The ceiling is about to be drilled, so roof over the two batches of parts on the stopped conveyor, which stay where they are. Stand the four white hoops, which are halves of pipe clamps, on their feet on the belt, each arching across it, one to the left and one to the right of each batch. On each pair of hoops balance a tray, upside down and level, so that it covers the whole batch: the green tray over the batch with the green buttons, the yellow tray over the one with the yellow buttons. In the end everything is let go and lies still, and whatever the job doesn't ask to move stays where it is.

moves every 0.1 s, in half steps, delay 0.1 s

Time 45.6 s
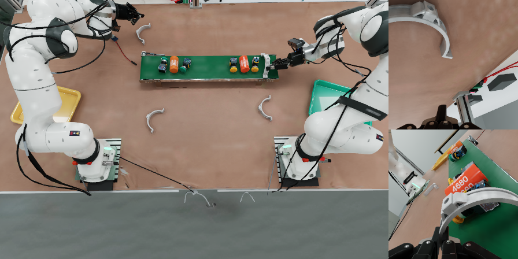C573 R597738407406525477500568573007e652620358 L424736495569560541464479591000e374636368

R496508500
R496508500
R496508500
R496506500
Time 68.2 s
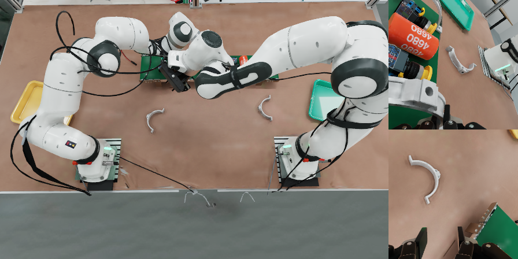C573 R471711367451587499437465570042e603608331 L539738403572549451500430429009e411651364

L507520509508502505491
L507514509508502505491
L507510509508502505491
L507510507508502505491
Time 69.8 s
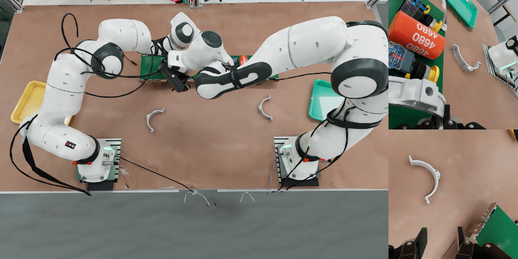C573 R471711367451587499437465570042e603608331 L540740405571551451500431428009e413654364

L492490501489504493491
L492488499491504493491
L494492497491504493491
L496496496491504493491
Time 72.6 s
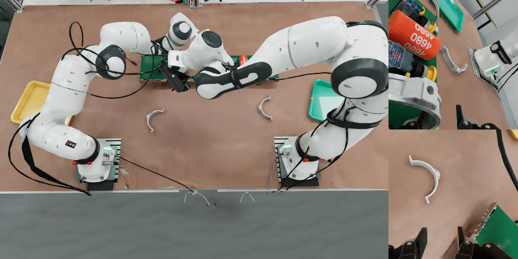C573 R471711367451587499437465570042e603608331 L539739405572541444493424436036e412662367

R528510497497510492500 L477496508
R559520496494520483500 L458496518
R567522497494522479500 L454498521
R585524499497524476500 L445482528497498508506
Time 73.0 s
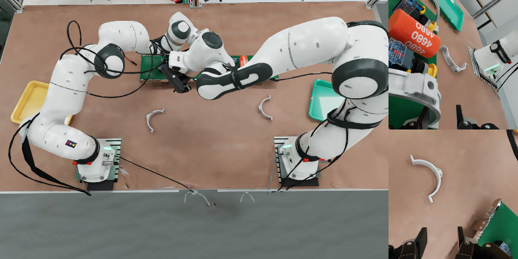C573 R475713366454589499441470575042e604607330 L536738406572541444494423436036e410660367

R595522498497524474500 L441470530495494514506
R599524496497526472500 L441458530492492521506
R599524496499526472500 L438446516489488527500
R595522498499526472500 L436436497489488529500
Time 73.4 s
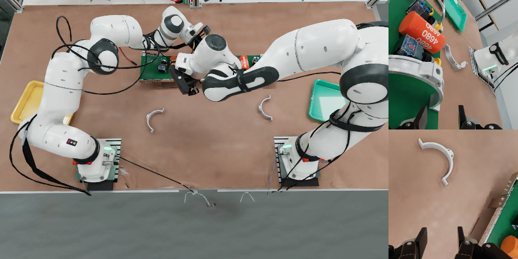C573 R488718365465594500449480583042e607604326 L528732411571543444501420440042e405654368

R593522498499526474500 L435432483489488531500
R570514499500518480500 L448448481491490525500
R566512501500518480500 L443456470491488525500
R568512501498520478500 L440460462489486527500
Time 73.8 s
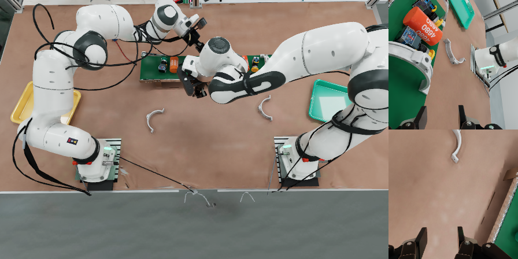C573 R499721364474597501457487589042e610602322 L520723409568549445515418445042e401641364

R574514500499522474500 L432460455487484529500
R558510502500518480500 L447468466492486523500
R558510502500518480500 L443472464492486523500
R560510502498520478500 L438476461492484523500
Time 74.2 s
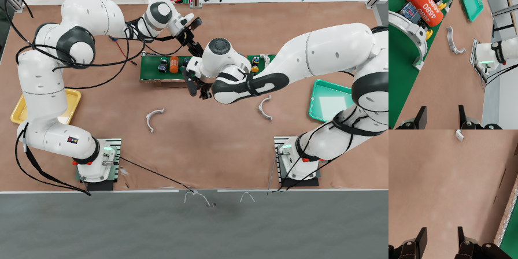C573 R507724364483599500466494594042e612601321 L511718403564554445528417451042e397629358

R568512501499522474500 L430480455489482527500
R552506503500516480500 L445484466492486521500
R552506503500518480500 L443484466494484521500
R556508502500520478500 L440482462492484523500
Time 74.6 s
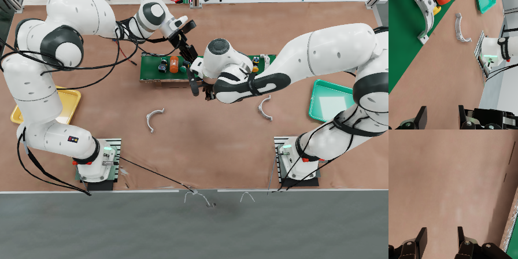C573 R515727363493600498476500597042e612601320 L501716396560558445541419458042e393619351

R566510501499522474500 L432484457489482525500
R552506503500516480500 L449484469494486519500
R552506503500516480500 L445482464494486519500
R556508504500518478500 L444480462492484521500
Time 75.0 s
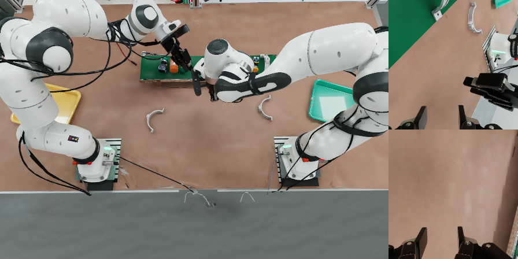C573 R522729362502600496486505599042e612601320 L491716389556562446553422465042e390612344

R564510503499522474500 L434482455489482525500
R548506505500516480500 L451480467492486517500
R548508505500516480500 L447480466492486519500
R552510505500518478500 L443482464492486521500
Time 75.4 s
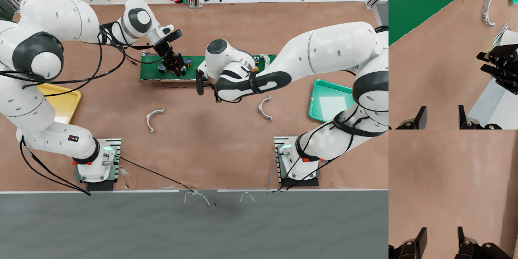C573 R530731361511599492497508600042e613601321 L482715382552566445564428474042e388607336

R562514504499522474500 L436484457489484525500
R546512507498516480500 L451484471494488519500
R546514507498516478500 L447486468494488519500
R550518507496518477500 L441490466494488523500
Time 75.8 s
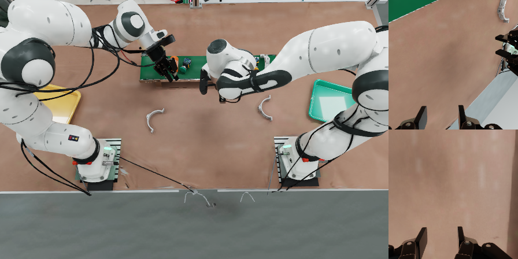C573 R538733361519598489509510599042e613601321 L473715375549567445573434483042e386603329

R558522506497522474500 L430492459491488527500
R543520509498516480500 L445492472494492521500
R545520509496516479500 L443494472496492522500
R552522507496518477500 L439498470494490523500
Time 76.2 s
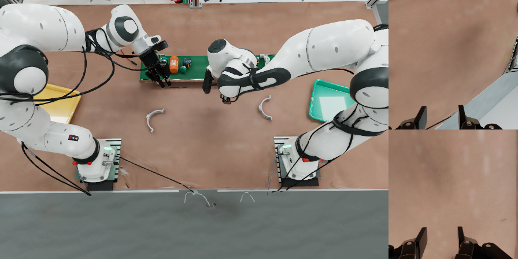C573 R545735360526595484520511597042e612601323 L464716368544569443581441492042e385600323

R562522506495520473500 L429504463491488527500
R547520509496516479500 L446500474496492522500
R551522509496516477500 L446508474496492522500
R557522508496518477500 L445514472496490524500
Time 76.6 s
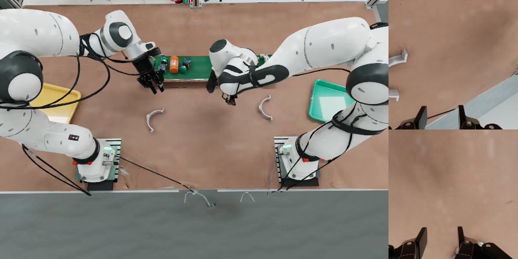C573 R553738359533592478531512594042e612602325 L455719361540570441587451501042e384598318

R568524505495520473500 L437524467493490527500
R554520508496516479500 L452516481496492522500
R557522508496516477500 L455528485496492522500
R564524505496518477500 L459540490496490524500
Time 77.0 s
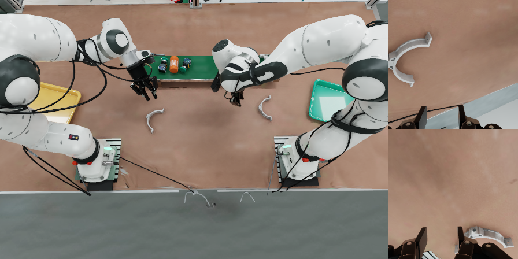C573 R561741359538588471542511590042e611603328 L446724354535570438592462508042e383597316

R576526504495520473500 L457554489495488528500
R562522504496516479500 L468544497498492522500
R566524507496516477500 L474554501496492522500
R570524505494516477500 L477562506494492523500
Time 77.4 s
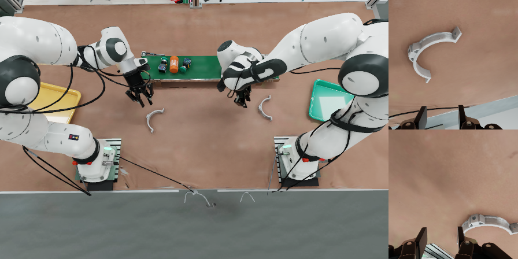C573 R570744358543583464553509584042e611604331 L439731348530572437595474515042e383598317

R572524503495516475500 L481570508492492523500
R568524505496514477500 L487566511492492521500
R560522506496514479500 L491560513492494517500
R552518507496512481500 L494550517494494517500
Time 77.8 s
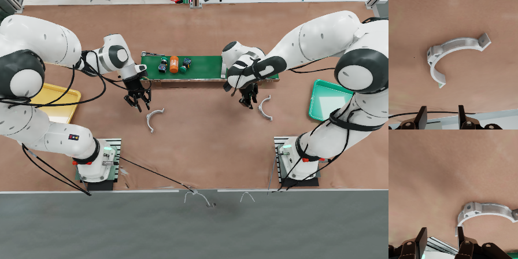C573 R580747357546578457562507578042e611606334 L435740345525571434597486522042e384599322

R543512509496510481500 L498542520496496516500
R537510508498508484500 L502534522499496514500
R531510509497506486500 L505528525501498512500
R529508509499504486500 L507524527501500510500
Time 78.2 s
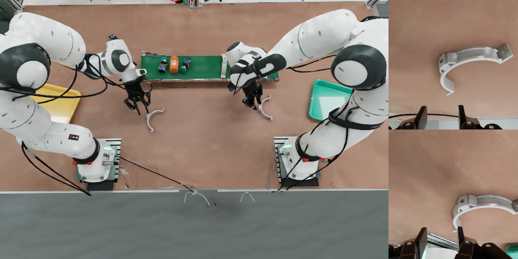C573 R584749356547575453567505574042e611607336 L433745344523570432596494526042e384601327

R527508509497504488500 L507524527501500510500
R529508509497502488500 L507524527501500508500
R527508511497502488500 L507524527501500508500
R523506510499500490500 L509520527501502506500
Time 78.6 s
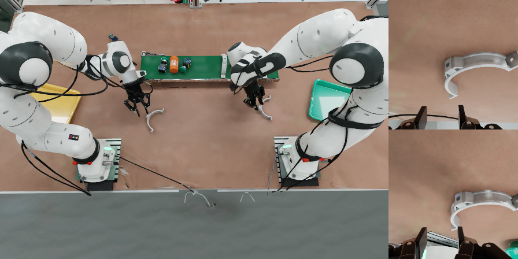C573 R587749356547573451569503572042e611607337 L432747343522569431596497528042e384602329

R517504512499498490500 L513516530504504504500
R513502511501498492500 L515512532504504502500
R513502511501498492500 L515510532504504502500
R513502513501496492500 L515510534504504502500
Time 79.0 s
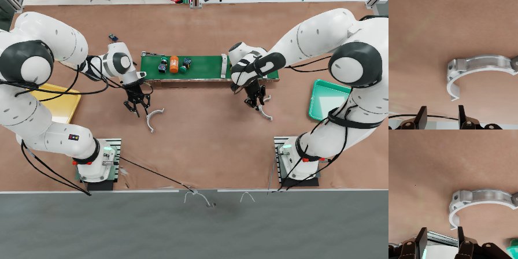C573 R588750356548572450570502571042e611608338 L431748343522569431596499529042e385603331

R509502511499496494500 L515510532504504502500
R503502508 L515508528
R495502506 L512508519
R493500505 L505506509
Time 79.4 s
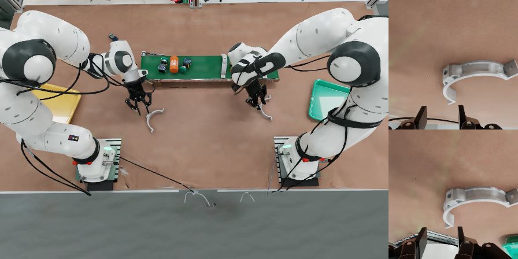C573 R590750357550571450570501572042e611609339 L433749346520570432596499527042e385604332

R496500504
hold
L496496498
L498494500
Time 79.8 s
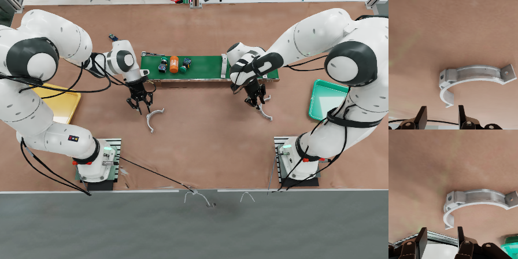C573 R589750357551570451569501572042e610609340 L433750347520570431596500527042e386605334

L498494498
L498494498
L498494498
L498494498
L498494498
L498494498
L498496498
L496496496
L496498496
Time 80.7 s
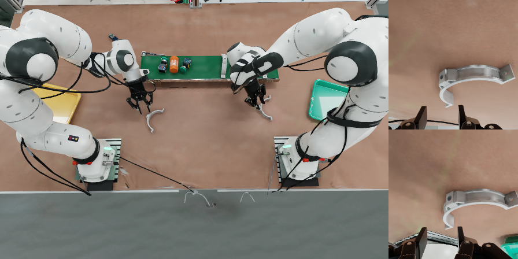C573 R589750358551570451569501572042e610609340 L433750347520570432596499527042e386604333

L498498496
hold
hold
hold
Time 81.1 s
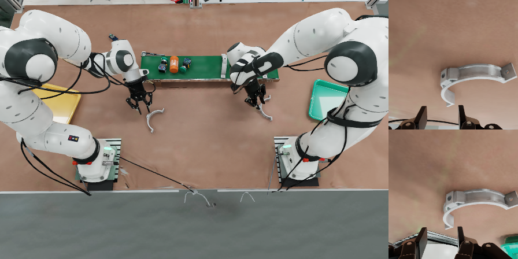C573 R589750358551570451569501572042e610609340 L433749347519570432596500527042e386604333

hold
R516518486 L504522482
R527536475 L505540466
R527538475 L507542467
R529546475 L512548465
R525546476 L519548468
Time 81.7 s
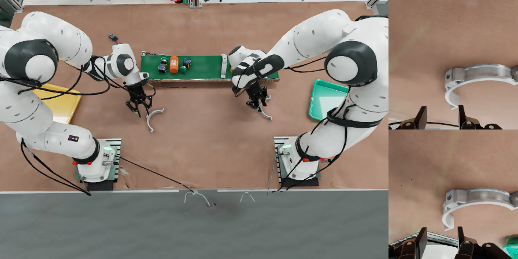C573 R593753354552570450569501573042e610609340 L432753342517571432597501526042e386604333

R522546480 L523548470
R518544482 L525546472
R511536489 L524538480499500494500
R509532491 L522534484501500494500
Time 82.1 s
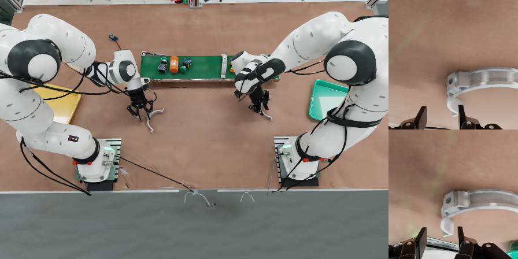C573 R596758351552570450569501573042e610610340 L433757338517571432596502526042e387606335

R507530493 L521530488501498494500
R509530493 L522530486501498494500
R509530493 L520530486499498494500
R509530493 L520530484499500494500
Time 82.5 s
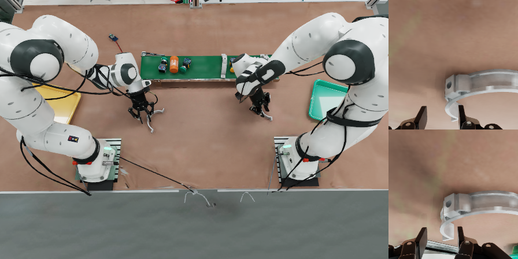C573 R597760349552570450569501573042e610610341 L433759336517571432596502526042e388606336

R509528493 L520530486499500494500
R505524494 L519526490499498494500
R502520498 L519522494499498494500
R500518500 L517520496501498494500
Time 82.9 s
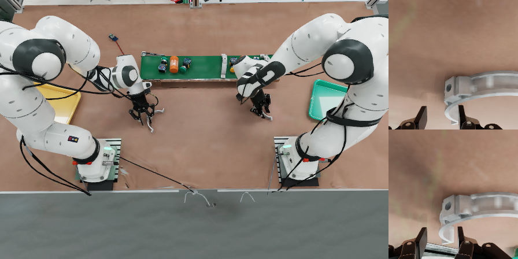C573 R599761348552570450569501573042e609611342 L434761335517571432596502526042e389607337

R500518502 L516518498501498494500
R500514500 L516516498501498494500
R500510500 L517516496501500494500
R500506500 L513516495
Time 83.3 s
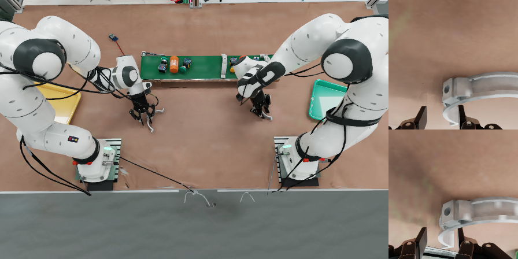C573 R598763349551571451569501572042e609611342 L435761335519571432596500527042e389608338

L508512497
R500500502502500500460 L504508500498500498460
R500498502502500500460 L502502504498498498460
R500498500500500500460 L501498508500498500460
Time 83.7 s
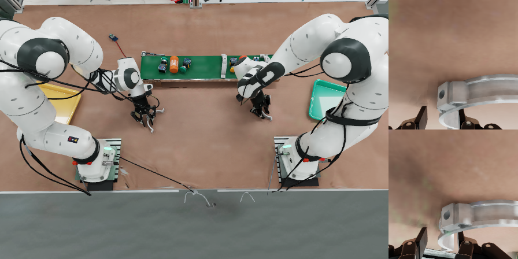C573 R598763349551571451569501572025e609611343 L436763333519570432596499526025e390609339

R500496500500500500474 L501496510500500500475
R500496500500500500491 L501496506500500500490
R500496500500500500491 L500496504500500500491
R500496500500500500491 L498498500498500500491
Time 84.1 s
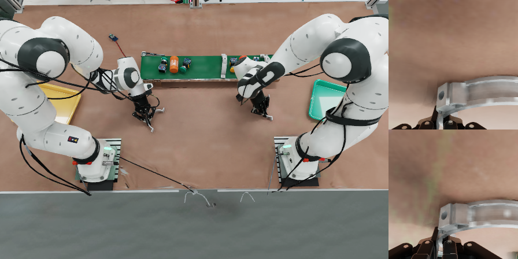C573 R599763349551571451569501572009e609611343 L436763335520571432596499527009e390609339

L498498498
L498498498
L498498496
hold
hold
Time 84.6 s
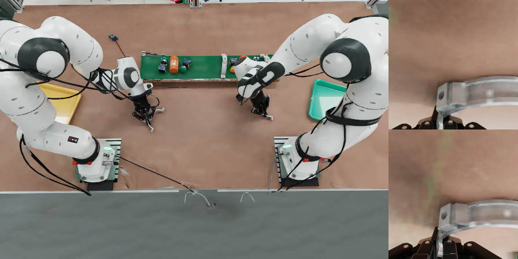C573 R599763349551571451569501572009e609611343 L436763335520570432596499527009e390609339

hold
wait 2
R500474500496500502491 L500466502496492502491
R500450498492500503491 L500432500493484505491
R496422498479500508491 L501394510487468509491
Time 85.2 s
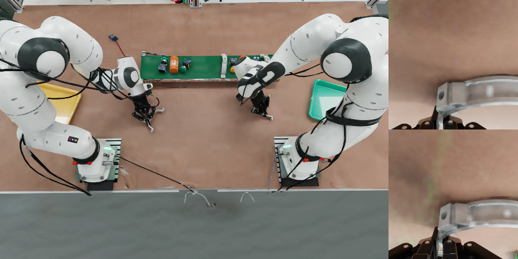C573 R599762349551570451569500572009e610610342 L436761334521568430596499528009e389607337

R488404499470502515491 L500368520487458513491
R472392501464504520491 L497360530484450514491
R459388506461506524491 L493364531484448516491
R449390509461506528491 L491382525482448518491
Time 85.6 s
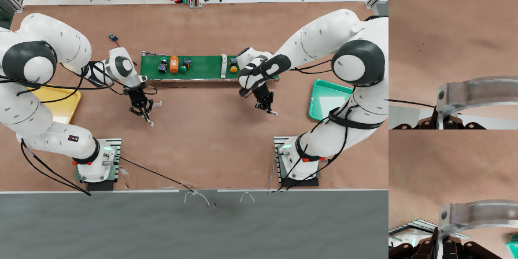C573 R600747350548565442569513571009e614607337 L438743338533561428588507547009e385602328

R443394510461508530491 L492396519480448518491
R438398514460508532491 L494412516478448520491
R434400515462510532491 L496420516476448520491
R445432510471508525491 L495446508484462514491
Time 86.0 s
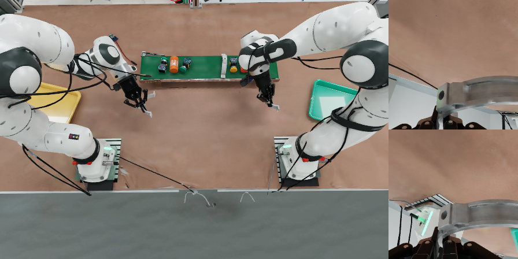C573 R594731353539560430568532565009e618604335 L438728343546555431574519565009e381598319

R457462504482506518491 L494470499491476511491
R468486497486502515491 L495486493497486508491
R473496489489502511491 L497494490497490508491
R473498489489502511491 L499494490499492508491
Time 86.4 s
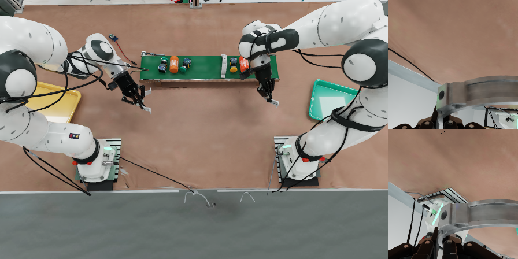C573 R592726354536558427568537563009e618604335 L438725344550554432569523569009e380597316

R475498491489502509491 L499494492499492508491
R480500496491502507491 L499494494501494506491
R486502501493502505491 L498496496
R490502503
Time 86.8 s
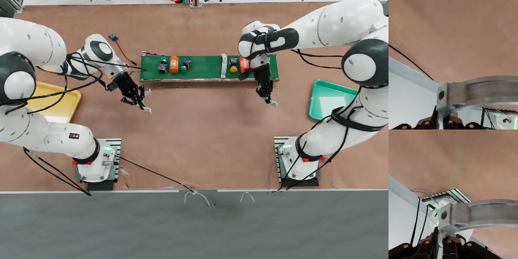C573 R590726353533557425566542562009e618605336 L437724343551555433566525571009e380597314

R496502504
L500504502
L500506502
L502504504
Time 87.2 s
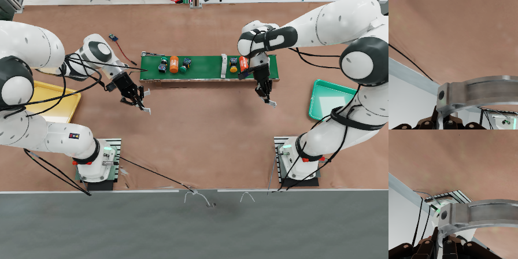C573 R589726353532556424567544560009e618605337 L437724343551556434565525572009e380596312

L502504502
hold
hold
hold
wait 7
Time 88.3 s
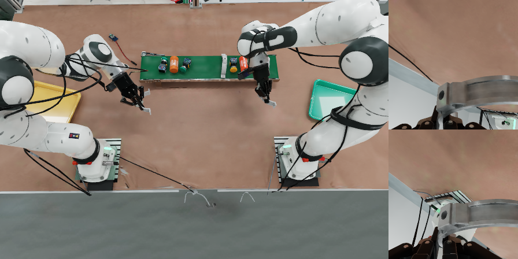C573 R589726353532556424566544560009e618605337 L437724343551556434565525572009e380596312

R481474510495502508491 L503482514492486501491
R462450520486506517491 L503464526483472504491
R442438534481508524491 L502452536477462508491
R431440545481510530491 L498444540473458509491
